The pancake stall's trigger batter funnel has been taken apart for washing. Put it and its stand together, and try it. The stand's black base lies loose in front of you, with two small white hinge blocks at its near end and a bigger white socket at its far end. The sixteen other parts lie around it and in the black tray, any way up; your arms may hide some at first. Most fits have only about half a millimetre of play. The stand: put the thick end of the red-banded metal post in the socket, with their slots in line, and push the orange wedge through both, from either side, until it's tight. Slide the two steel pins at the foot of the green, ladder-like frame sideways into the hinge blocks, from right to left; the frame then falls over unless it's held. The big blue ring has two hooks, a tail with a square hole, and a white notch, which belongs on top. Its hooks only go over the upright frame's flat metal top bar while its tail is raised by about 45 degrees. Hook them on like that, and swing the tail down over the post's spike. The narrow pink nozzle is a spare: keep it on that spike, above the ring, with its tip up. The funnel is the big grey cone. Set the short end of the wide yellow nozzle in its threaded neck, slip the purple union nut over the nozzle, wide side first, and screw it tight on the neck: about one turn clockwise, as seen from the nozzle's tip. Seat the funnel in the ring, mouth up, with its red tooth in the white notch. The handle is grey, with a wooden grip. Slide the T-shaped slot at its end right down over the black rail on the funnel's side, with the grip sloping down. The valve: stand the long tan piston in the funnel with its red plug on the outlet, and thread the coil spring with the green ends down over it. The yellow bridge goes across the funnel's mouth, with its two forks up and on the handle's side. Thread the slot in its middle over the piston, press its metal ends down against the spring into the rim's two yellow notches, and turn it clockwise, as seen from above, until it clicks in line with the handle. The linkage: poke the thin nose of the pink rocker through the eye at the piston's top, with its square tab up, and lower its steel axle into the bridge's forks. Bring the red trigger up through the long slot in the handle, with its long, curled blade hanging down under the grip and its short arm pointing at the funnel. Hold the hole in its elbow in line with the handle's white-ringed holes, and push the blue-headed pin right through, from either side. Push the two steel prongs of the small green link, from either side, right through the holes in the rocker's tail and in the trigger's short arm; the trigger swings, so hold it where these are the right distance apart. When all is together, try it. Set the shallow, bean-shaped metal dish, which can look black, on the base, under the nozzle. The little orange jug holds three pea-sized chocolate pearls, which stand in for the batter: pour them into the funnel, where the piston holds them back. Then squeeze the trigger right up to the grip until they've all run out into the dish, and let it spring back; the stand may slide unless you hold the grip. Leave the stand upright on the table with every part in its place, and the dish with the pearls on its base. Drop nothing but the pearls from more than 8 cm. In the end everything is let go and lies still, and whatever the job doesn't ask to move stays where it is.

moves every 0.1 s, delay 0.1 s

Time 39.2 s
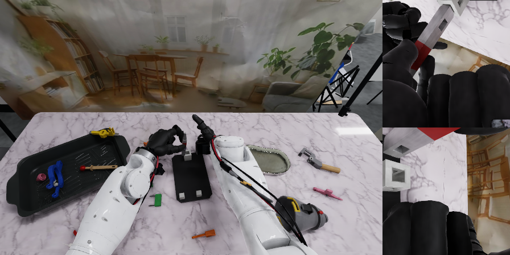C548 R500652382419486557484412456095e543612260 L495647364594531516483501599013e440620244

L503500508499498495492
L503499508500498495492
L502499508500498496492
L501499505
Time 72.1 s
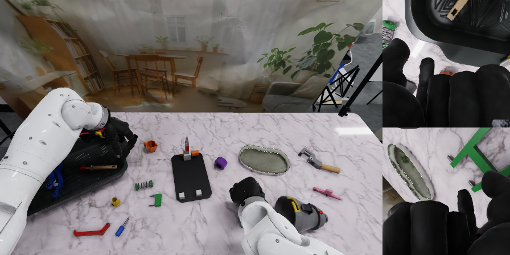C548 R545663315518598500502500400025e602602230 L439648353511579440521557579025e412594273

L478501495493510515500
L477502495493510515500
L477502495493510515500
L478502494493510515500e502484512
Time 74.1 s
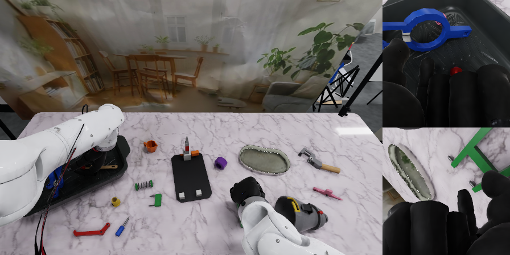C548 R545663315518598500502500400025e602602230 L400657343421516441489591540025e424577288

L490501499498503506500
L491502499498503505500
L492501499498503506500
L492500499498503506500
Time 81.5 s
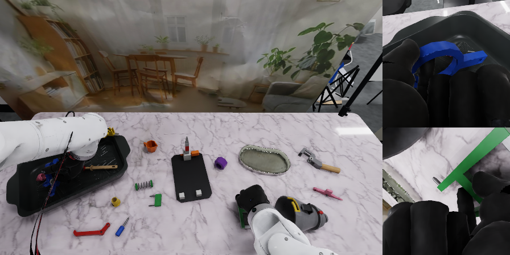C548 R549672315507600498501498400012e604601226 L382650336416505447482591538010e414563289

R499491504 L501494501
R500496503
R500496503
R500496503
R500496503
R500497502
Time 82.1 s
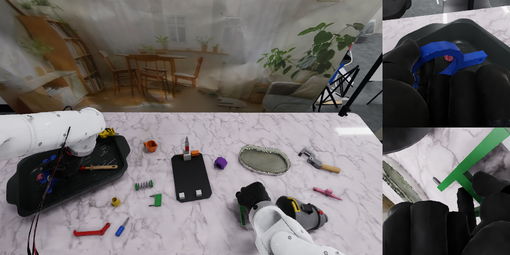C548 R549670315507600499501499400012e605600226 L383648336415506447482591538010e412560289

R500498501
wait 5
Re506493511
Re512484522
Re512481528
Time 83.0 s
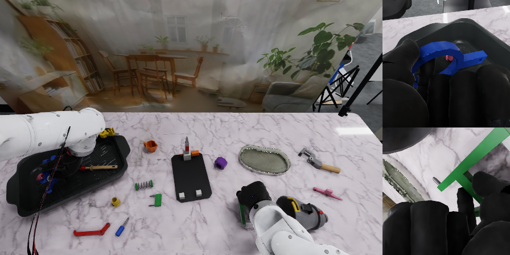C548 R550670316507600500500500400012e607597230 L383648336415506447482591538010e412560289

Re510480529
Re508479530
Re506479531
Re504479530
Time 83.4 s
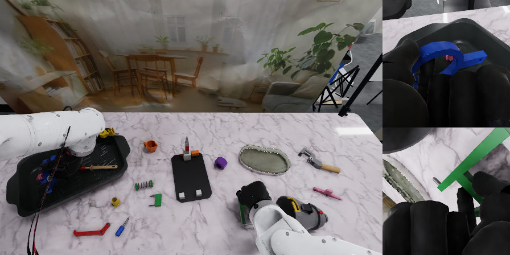C548 R549670316506600500500500400012e611589242 L383648336415506447482591538010e412560289

Re501479530
Re500485522
hold
hold
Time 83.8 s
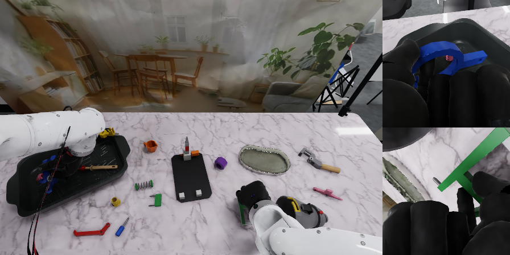C548 R549670316507600500501500400012e612583250 L383648336415506447482591538010e412560289

hold
hold
R501496503499503505494 L513491501504502496494
R502492505498505511494 L525483501508504492494
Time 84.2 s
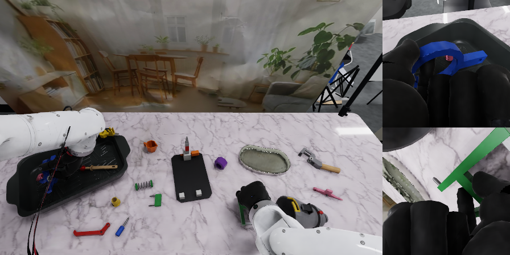C548 R549669315504600498500498400012e612582249 L384647336415508447484590540010e410558288

R503490507499505511494 L527481502508504491494
R503491507498505511494 L528481501508504491494
R502490507497505512494 L530480500510504490494
R503490507499505510494 L527482501509504491494
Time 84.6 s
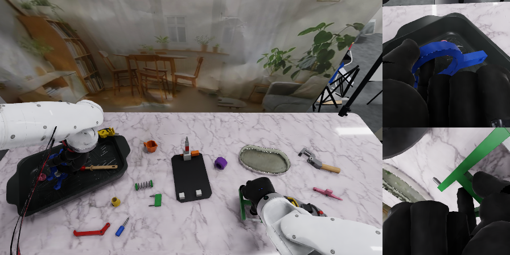C548 R550666318486599495492494400012e615579246 L395640336415526454498586552010e403549284

R502490507499505511494 L528482501508505492494
R501491506497505514494 L531482501510505491494
R503491507498505511494 L527484501509504491494
R505491507499505510494 L528486501508504491494
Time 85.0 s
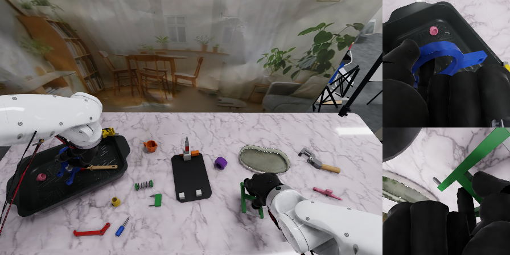C548 R551662321469595494486489402012e617577243 L406633336417541463511578562010e397542279

R504490507498506513494 L532487501510505490494
R506492507498505510494 L527490501508504491494
R505492507498505510494 L528493500508504491494
R503490507497506514494 L533493501511505489494
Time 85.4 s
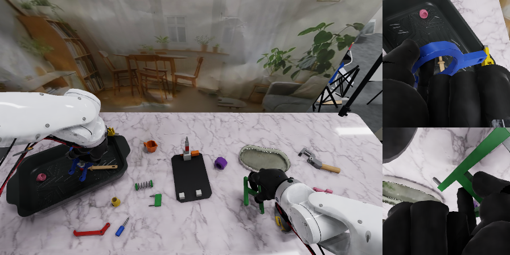C548 R551658322453588493481483403012e619574240 L416629337421555473523568570010e393540275

R505492507498505510494 L527495500508504492494
R505492507499505510494 L526496499508504492494
R503491507497506514494 L533497500511505489494
R505494506498505509494 L527499499508504491494
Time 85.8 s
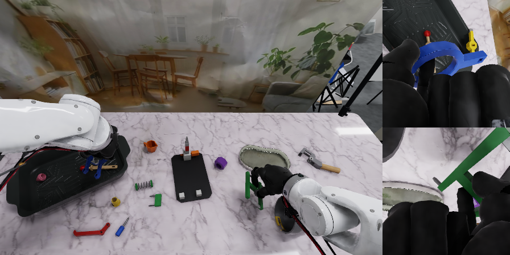C548 R552654325436577494478475406012e620573238 L428627337428568486535553577010e390541272

R503494504498506509494 L526500498507504492494
R498493501497507513494 L532500500510505490494
R500494501498505509494 L526500498507504492494
R496496497497506509494 L526501497507504492494e496512497
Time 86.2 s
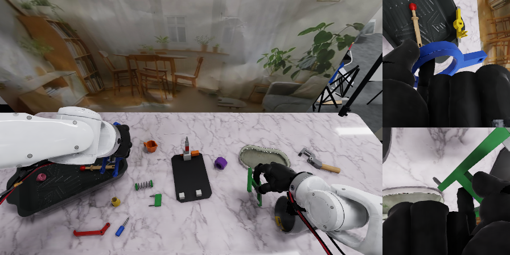C548 R552652326426567498474468409012e620572237 L439627337436577498545539580010e388543270

R491495494496508513494 L533500500511505489494e496515497
R492497494497505509494 L527502497507504491494
R489498491497506508494 L526503497507504492494
R484497487495509512494 L532502500511504489494
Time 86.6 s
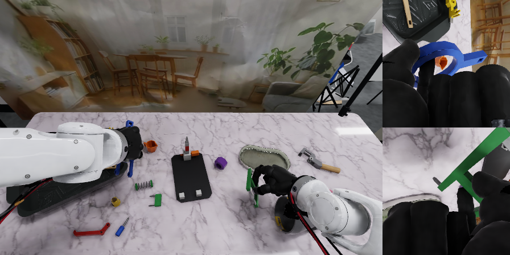C548 R549650324417556503469460414012e620572236 L449626338446583512552522582010e387547270

R486499487496506509494 L527503497507504492494
R485499486496506508494 L527503497506505492494
R479499482494509511494 L533502500510505489495
R482500484496506508494 L526504497507504492495
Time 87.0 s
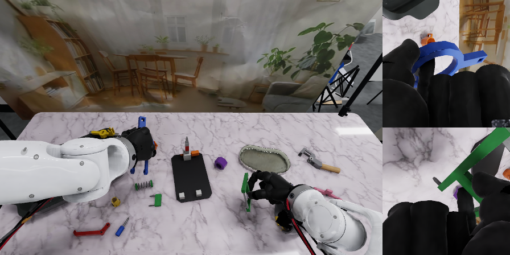C548 R542650318411544510466449421012e620573234 L461626338460587527559502581010e388550271

R480500483496506508494 L526505496507504492495
R478500480494509511494 L533503499510505490495
R480500483495506509494 L526505496506504493495e505517504
R480500484495507509494 L525505497506504493495e506519504
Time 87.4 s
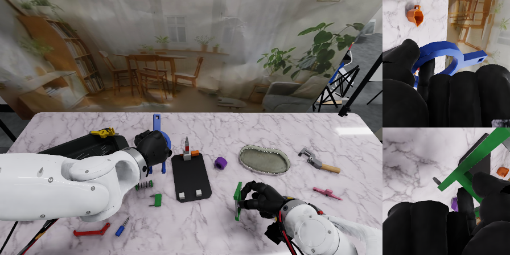C548 R535650311407534517465440428012e620575233 L472627337471588539563487577010e391555274

R477499481494510512494 L531503500510504489495
R480500482496506509494 L525503498507504492495
R481500483496506509494 L525505497507504492495
R478500482494509511494 L532503500511504490495
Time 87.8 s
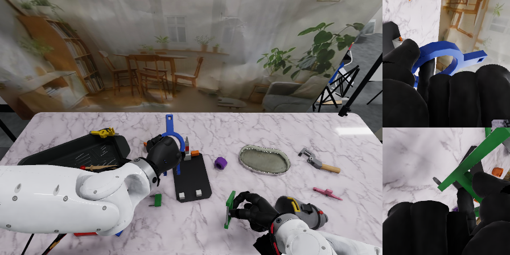C548 R529650305406523527465431436012e618579231 L482627338485584552563468571010e395562277

R480500484495507509494 L525506497507504493495
R483500488496507509494 L523506498506504493495
R482501490495510511494 L531501501510504490495
R484501491495507508494 L525503498507504492495e511527499
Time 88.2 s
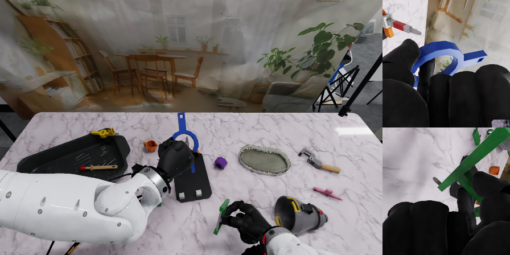C548 R522650300408512537468422446012e616585229 L494627337499578563562451561010e399568279

R486501496495509508494 L509504499502501497495e500520493
R486502501495513511494e486523491 L500502501
R486503506494514512494
R491506512494515510494
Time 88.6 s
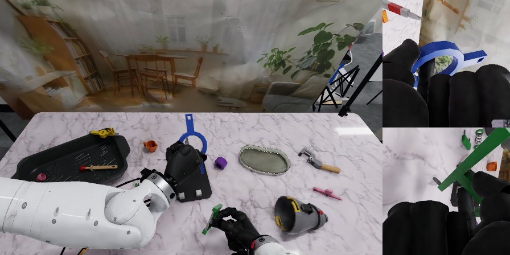C548 R516651299414504551471414458012e610593227 L497628337502577564561449560010e401574278

R493505519495516509494
R494507521494517510494 Le497507495
R495506523494517510494 Le496508494
R496506523494516509494
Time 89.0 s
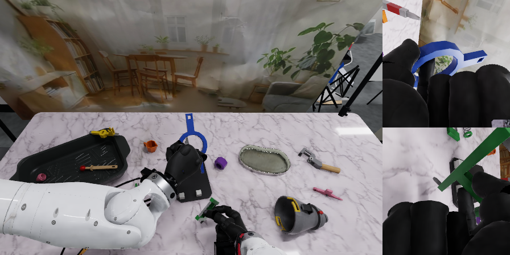C548 R513654307428499569475407472012e602603227 L497628337501577564561449560010e401575278

R496506523495516509494
R496506524495517509494
R495506524494517510494
R495505524495517510494
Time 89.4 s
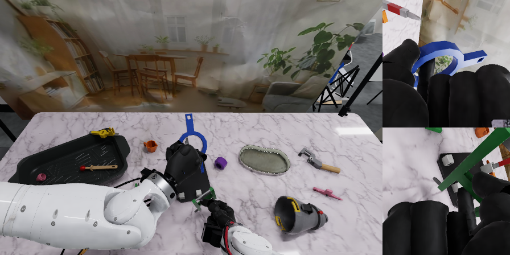C548 R511656316446497584483402486012e592611227 L497628337501577564561448560010e401576277

R498503515497510505494
R498504513497509504494 Le498506495
R498504515496510506494 Le497506495
R496503515497510506494
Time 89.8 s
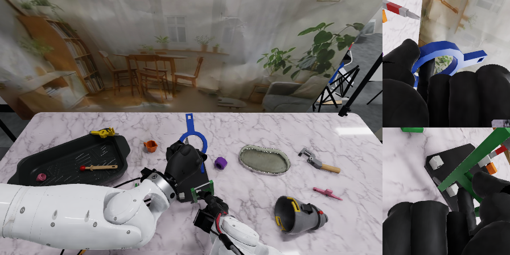C548 R509658322460498592490401494012e584615228 L497628337501577564561449560010e400577276

R500502510499506503494e485507498
R499502507498505503494e487506497
R500503507498506503494
R499503508498506503494
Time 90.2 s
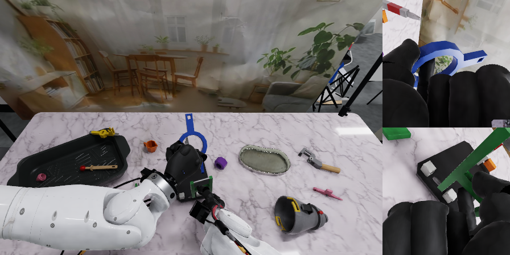C548 R509658325468499595494400497012e578618229 L497628337502577564561448560010e400578276

R499502508498506503494
R499502508498506503494
R498502508498506504494
R499501505499504502494
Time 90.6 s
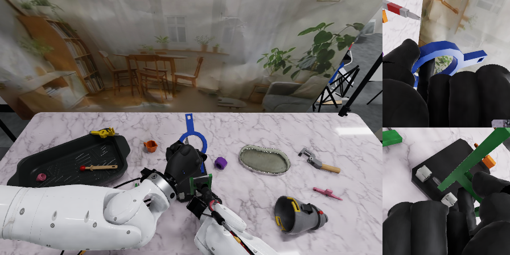C548 R508659328475501597498400500012e574619230 L497628337502577564561448560010e400578276

R500500502
Le498504497
Le498504497
hold
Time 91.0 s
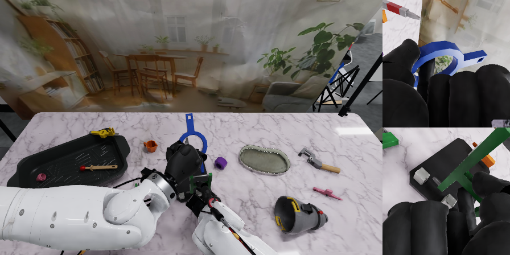C548 R508659329477501597499400500012e573620230 L497628337502577564561448560010e400578275

hold
hold
R500504500
R500507500
R500507499
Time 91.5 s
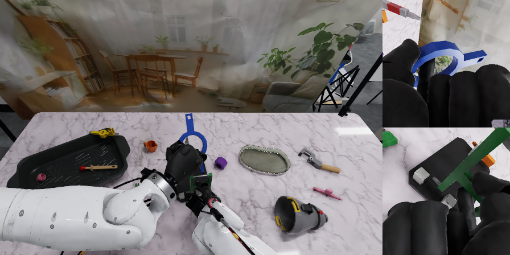C548 R509661329477500597499400500012e573620230 L497628337502577564561448560010e400579275

R499507498
R498508498
R497508498
R498505499
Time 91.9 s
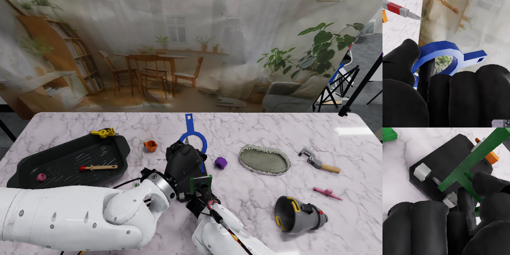C548 R508663329477500597499400500012e572620230 L497628337502577564561448560010e400579275

R499502499
hold
hold
R496500498
R493501497501499500494
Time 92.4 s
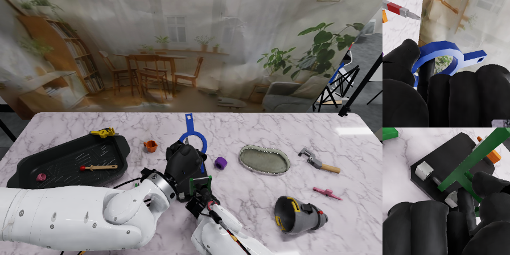C548 R508663329477500597499400500012e572620230 L497628337502577564561448560010e400579275

R493501498
R494502498
R493501498
R494500498
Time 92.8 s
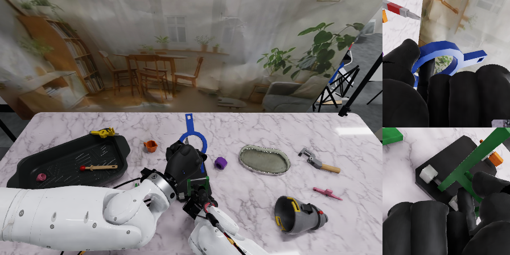C548 R506664328477499597498400499012e571620230 L497628337502577564561448560010e400579275

R493500498
R492500498
R493501499
R496501499
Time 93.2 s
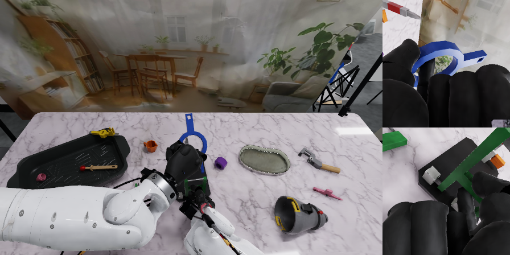C548 R504664328477499597498400499012e569621230 L497628337502577564561448560010e400579275

R498501499
R498501499
R498501499
R498501499
R498501499
R498501499
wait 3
R500501500500501500494
R501501501500502501494
R501501501500500501494
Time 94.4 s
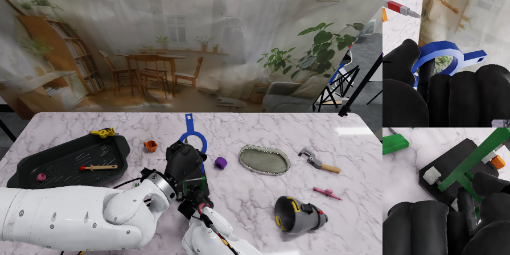C548 R503664328477499597499400499012e568621230 L497628337502577564561448560010e400579275

R500501500
R501500500500501499494
R501500500500504499494
R500501500500502499494
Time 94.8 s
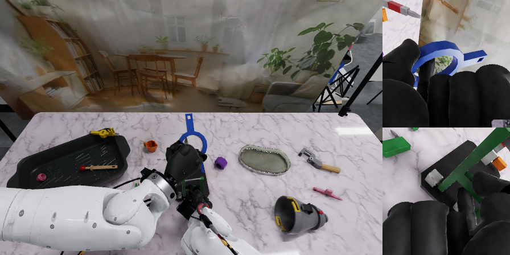C548 R502664328479499598499400499012e568621230 L497628337502577564561448560010e400579275

R500501500500497500494
R501501500500499500494
R502500500500504499494e491502495
R501501500500502499494e492502495
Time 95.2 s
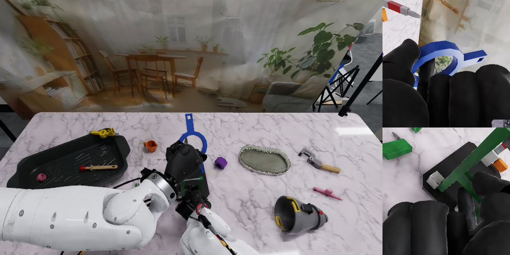C548 R501664328478499598499400498012e567621230 L497628337502577564561448560010e400579275

R501501500500499500494
R502500501
R501501500
hold
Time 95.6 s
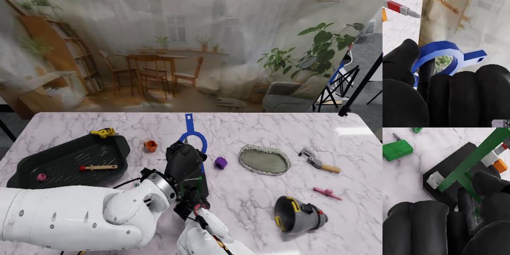C548 R500664328477498597499400498012e566622229 L497628337502577564561448560010e400579275

R502501500
R502501500
hold
hold
hold
R501500500501500500494
R500500499503500501494
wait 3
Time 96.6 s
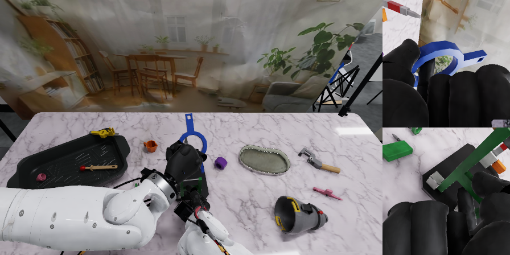C548 R500664327477496597500400496012e566622228 L497628337502577564561448560010e400579275

hold
L498506501500502500495
L496512501
L493514501500502500495
L495512499
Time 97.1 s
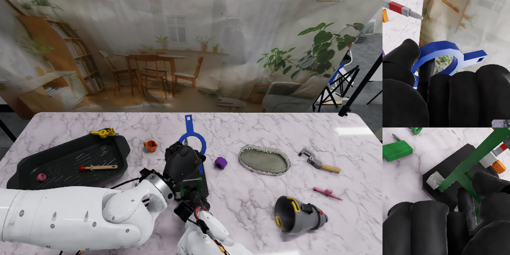C548 R500664327477496597500400495012e566621228 L496631337504576565563448558010e399579274

L495510500500501501495
L497509500500502500495
L497509500e497506494
L496509500500501500495e497507493
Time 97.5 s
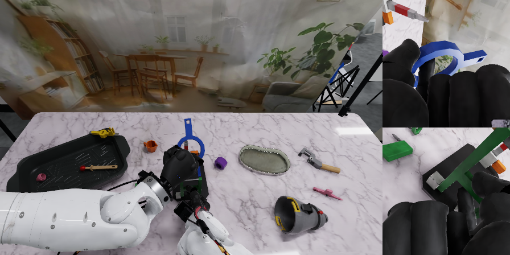C548 R500664327477496597500400495012e566621228 L494635337505576565564448556010e398580273

L497507500
L498503501
hold
hold
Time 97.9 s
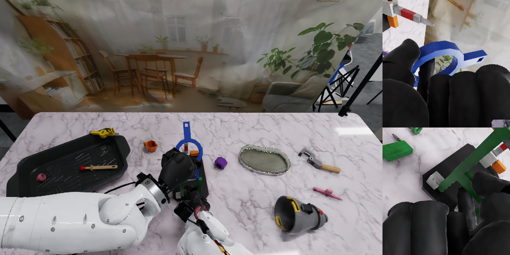C548 R500664327477496597500400495012e566621228 L494636337506576565565448556010e398582271

hold
L500502501
L500505501
L501507500
L501508499
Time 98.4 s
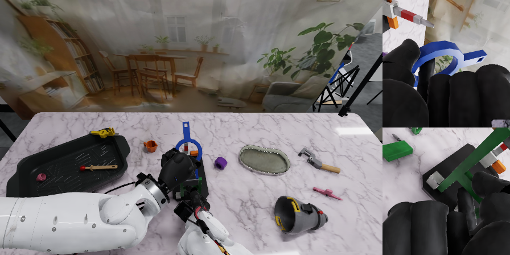C548 R500664327477496597500400495012e566621228 L493638338506576565564448556010e398582271

L501508499
L501508499
L500510499
L500511498e500509494
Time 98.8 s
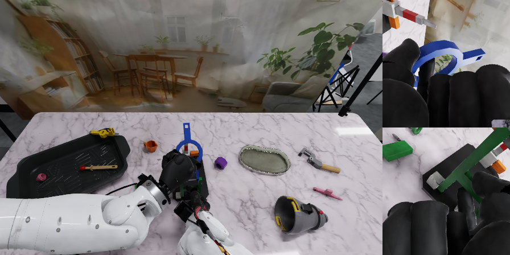C548 R500664327477496597500400495012e566621228 L494640338506576565564447555010e399584271

L499507499e499507494
L500502499
hold
hold
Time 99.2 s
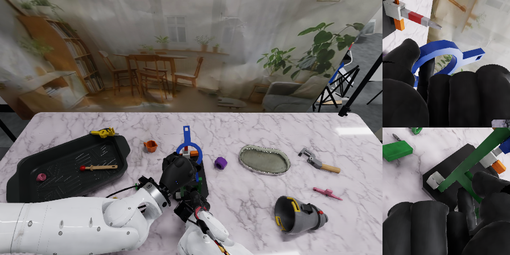C548 R500664327477496597500400495012e566621228 L494642338506576565564447556010e399585270

L500504502493501499495
L500507505486501498495
L500506505484500498495
L499505504484500499495
L499505503484500499495
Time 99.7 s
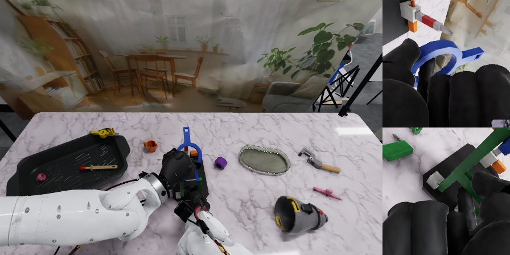C548 R500664327477496597500400495012e566621228 L494645339509588546563459566010e398583271

L500505503484500498495
L500503502491500498495
L500503502491501499495
L500505502486500498495
